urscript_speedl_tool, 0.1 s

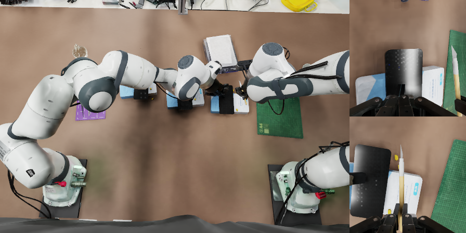R 341 1023 503, 1 100 -4, 99 0 13, 7. L 245 1073 537, 58 82 -1, 81 -58 -3, 1. Camera 1118, 0 93 36, 100 0 0

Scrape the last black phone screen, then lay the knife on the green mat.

speedl(in_tool([-0.014, 0.150, -0.013, -0.01, 0.06, -0.33]), a=5) # right
rq_move(255) # right
speedl(in_tool([-0.010, 0.022, -0.054, 0.00, 0.00, 0.00]), a=5) # left
rq_move(254) # left
